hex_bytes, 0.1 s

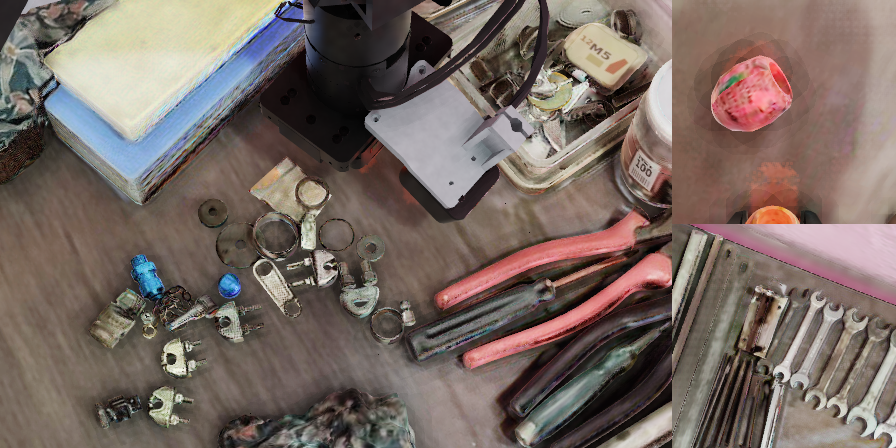R 257 503 80, 29 89 35, 77 0 -64, 98. L 4 806 394, 0 100 0, -64 0 -77, 16. Camera 819, -1 92 38, 100 1 0

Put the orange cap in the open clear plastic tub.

8008008008008008000008197E875381280D790E5A
